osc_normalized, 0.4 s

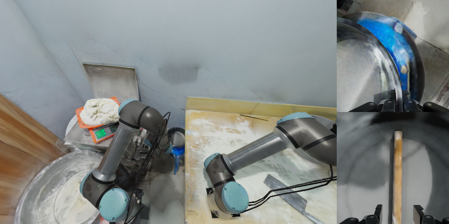R 319 -1064 130, 6 -11 -99, -50 86 -12, 47. L 525 20 -218, 7 -27 -96, -35 89 -28, 10. Camera -73 44 901, 66 -4 -75, -5 -100 1

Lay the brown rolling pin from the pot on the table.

[0.001, 0.000, 0.000, -0.003, -0.001, 0.000, -0.08, 0.029, 0.266, 0.299, -0.006, -0.037, 0.002, 1.00]
